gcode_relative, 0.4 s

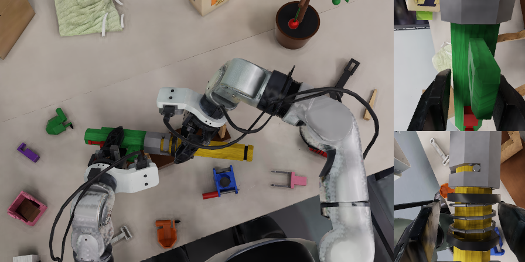R 270 21 158, -25 61 -75, 75 -37 -55, 54. L 327 123 152, 75 -40 -52, -50 16 -85, 30. Camera 66 65 940, 28 -10 -96, -33 -94 0

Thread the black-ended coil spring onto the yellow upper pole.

T1 G91 G1 X9.2 Y-21.8 Z28.5 A0.0 B-0.2 C0.0 S54.7
T2 G91 G1 X0.0 Y0.0 Z0.0 A0.0 B0.0 C0.0 S0.0
